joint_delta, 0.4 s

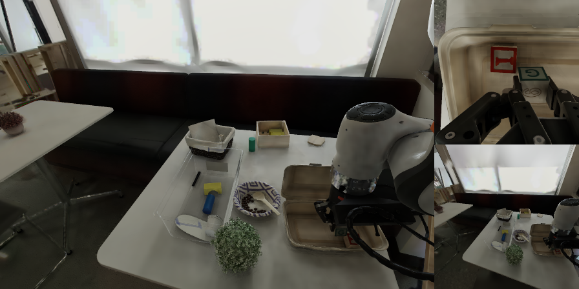R joints 20 13 -21 -169 -20 179 75, 292 -2 53, -4 -8 -100, 83 56 -8, 30. Camera 274 464 589, 56 -61 -56, -77 -63 -8

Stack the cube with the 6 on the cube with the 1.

R363275621556688123130470
